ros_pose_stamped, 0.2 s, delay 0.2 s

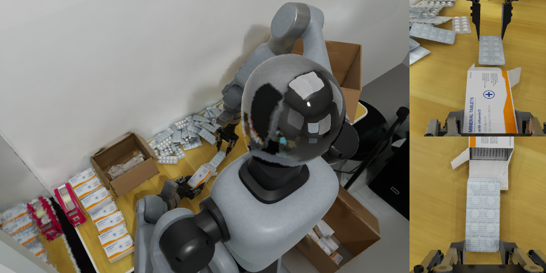R 371 -181 38, -8 22 -97, 94 35 1, 36. L 325 -28 28, 28 -80 -53, -94 -33 0, 52. Camera -220 318 1216, 48 -33 -81, -57 -82 0
right_pose: {position: {x: 0.3706, y: -0.1806, z: 0.0381}, orientation: {x: -0.568, y: -0.815, z: -0.069, w: 0.094}}
right_gripper: {position: 0.0356}
left_pose: {position: {x: 0.3253, y: -0.0282, z: 0.0278}, orientation: {x: 0.715, y: -0.504, z: 0.394, w: 0.281}}
left_gripper: {position: 0.0524}

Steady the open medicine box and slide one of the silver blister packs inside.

right_pose: {position: {x: 0.3701, y: -0.1606, z: 0.0371}, orientation: {x: -0.563, y: -0.818, z: -0.064, w: 0.095}}
right_gripper: {position: 0.0285}
left_pose: {position: {x: 0.3253, y: -0.0283, z: 0.0277}, orientation: {x: 0.715, y: -0.504, z: 0.394, w: 0.281}}
left_gripper: {position: 0.0479}
